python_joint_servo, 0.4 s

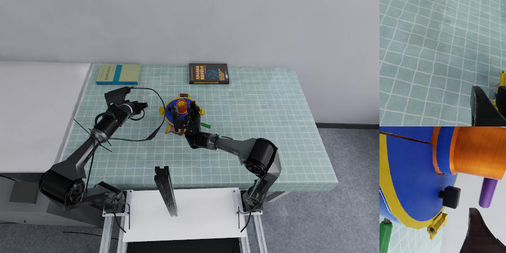R joints 57 100 -64 -83 52 16, 364 -40 216, 93 -2 -37, 37 10 92, 31. L joints -26 71 -61 22 44 -49, 341 217 255, 69 -3 -73, 17 -96 21, 17. Camera -194 -8 968, 52 -2 -85, -1 -100 2
right.servo_j([0.988, 1.740, -1.109, -1.445, 0.911, 0.276])
right.gripper.move(0.031)
left.servo_j([-0.448, 1.236, -1.063, 0.377, 0.764, -0.854])
left.gripper.move(0.017)

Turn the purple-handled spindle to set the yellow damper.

right.servo_j([0.928, 1.791, -1.154, -1.489, 0.859, 0.298])
right.gripper.move(0.032)
